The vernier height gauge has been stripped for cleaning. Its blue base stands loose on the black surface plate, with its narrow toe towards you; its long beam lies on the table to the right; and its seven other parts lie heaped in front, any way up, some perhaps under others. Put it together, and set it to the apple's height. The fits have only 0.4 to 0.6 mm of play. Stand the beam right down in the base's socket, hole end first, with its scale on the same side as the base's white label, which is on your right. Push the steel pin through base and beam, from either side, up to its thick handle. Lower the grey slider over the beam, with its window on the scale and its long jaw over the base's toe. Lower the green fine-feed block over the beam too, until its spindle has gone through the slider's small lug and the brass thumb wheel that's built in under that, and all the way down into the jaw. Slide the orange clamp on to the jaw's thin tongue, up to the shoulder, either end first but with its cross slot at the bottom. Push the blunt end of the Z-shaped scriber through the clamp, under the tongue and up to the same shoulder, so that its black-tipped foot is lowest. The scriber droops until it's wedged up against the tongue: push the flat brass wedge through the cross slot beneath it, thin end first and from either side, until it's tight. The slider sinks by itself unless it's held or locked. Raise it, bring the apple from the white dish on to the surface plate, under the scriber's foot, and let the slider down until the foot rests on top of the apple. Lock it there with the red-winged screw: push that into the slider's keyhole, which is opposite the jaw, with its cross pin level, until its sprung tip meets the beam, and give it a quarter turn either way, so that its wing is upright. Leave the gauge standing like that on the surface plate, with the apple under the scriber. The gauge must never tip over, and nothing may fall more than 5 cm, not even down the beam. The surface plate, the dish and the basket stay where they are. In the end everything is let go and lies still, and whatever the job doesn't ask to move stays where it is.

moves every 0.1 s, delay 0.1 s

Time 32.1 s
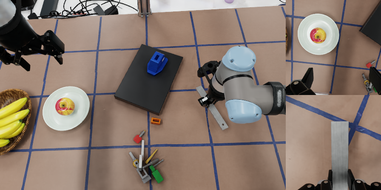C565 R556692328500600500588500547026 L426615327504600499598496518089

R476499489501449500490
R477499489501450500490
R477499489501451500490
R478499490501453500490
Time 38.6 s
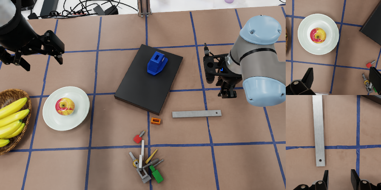C565 R562667334500600502498498600040 L426615327504600499598496518089

R504496501
R502498500
hold
hold
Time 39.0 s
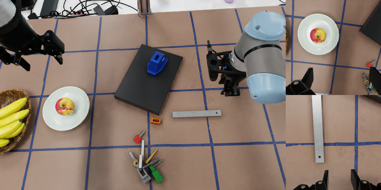C565 R563666334500600502498498600040 L426615327504600499598496518089

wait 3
L502502502
L507507507501503498500
L516515516503507497500
L527526526505512494500
L540537535507517492500
L553548543509521490500
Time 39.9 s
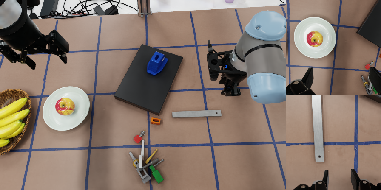C565 R563666334500600502499498600040 L429618330506600501599493513089

L565557547511526488500
L577565549512530486500
L588572547514534485500
L598577542516537483500
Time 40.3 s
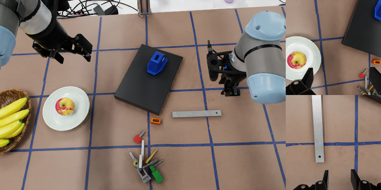C565 R563666334500600502498498600040 L443631342517598507598484492089

L578560530513529487500
L583562522515531486500
L589563514516533486500
L600569506519537484500
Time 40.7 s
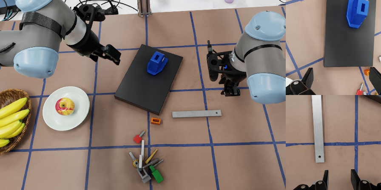C565 R563666334500600502498498600040 L466648351533594513588475460089

L609573496521541483500
L585557493517532486500
L586555483518533486500
L585553473519533485500
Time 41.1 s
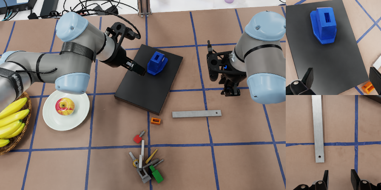C565 R563666334500600502498498600040 L490664352549586515568473432089

L589555463521535484500
L590554452522537483500
L585551444522536483500
L578545439522534484500
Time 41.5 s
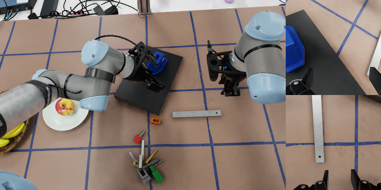C565 R563666334500600502498498600040 L508675345562578513546479414089

L568539437520531485500
L557532439518528486500
L546526445516524488500
L535520453513519490500
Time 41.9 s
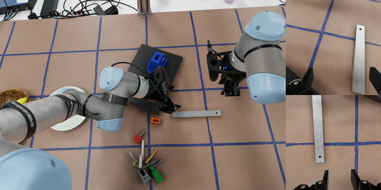C565 R563666334500600502498498600040 L526685331574567508519491402089

L525514465509514493500
L516509477506509496500
L509505486503505498500
L505503492502502499500
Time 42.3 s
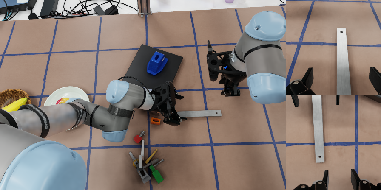C565 R563666334500600502498498600040 L533689322579561503505499400089

L502502496
L501501497
L500501498
hold
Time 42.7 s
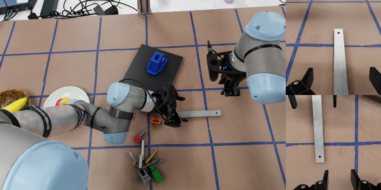C565 R563666334500600502498498600040 L533689321579561504504500400089

hold
hold
hold
hold
L502502501500500500460
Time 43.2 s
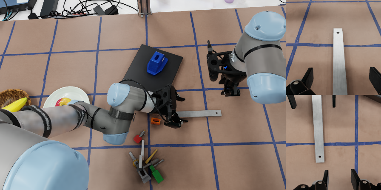C565 R563666334500600502498498600040 L533689321579561504504500400089

L504504501500501500460
L506506501500501500460
L508506501
L509507501500501500465
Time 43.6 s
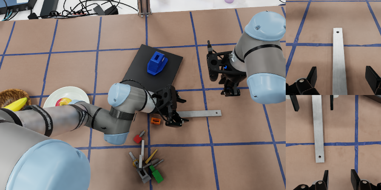C565 R563666334500600502498498600040 L534690320579561503504500400072

L509507501500500500480
L511509501500500500495
L514511501
L517513502
